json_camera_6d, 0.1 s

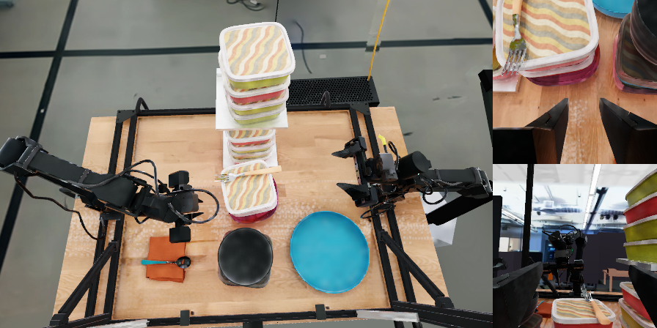R 239 13 730, -94 -10 -34, -3 -93 38, 80. L -135 125 799, 62 16 77, 9 96 -27, 28. Camera 968, 0 -38 -92
{"right": {"position": [0.239, 0.013, 0.730], "rotation": [0.351, -0.364, -0.863, -0.035, -0.926, 0.376], "gripper": 0.080}, "left": {"position": [-0.135, 0.125, 0.799], "rotation": [0.780, -0.231, -0.581, 0.086, 0.960, -0.266], "gripper": 0.028}}

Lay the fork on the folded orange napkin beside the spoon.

{"right": {"position": [0.239, 0.013, 0.730], "rotation": [0.351, -0.363, -0.863, -0.034, -0.926, 0.376], "gripper": 0.080}, "left": {"position": [-0.117, 0.105, 0.794], "rotation": [0.768, -0.229, -0.599, 0.091, 0.964, -0.252], "gripper": 0.029}}
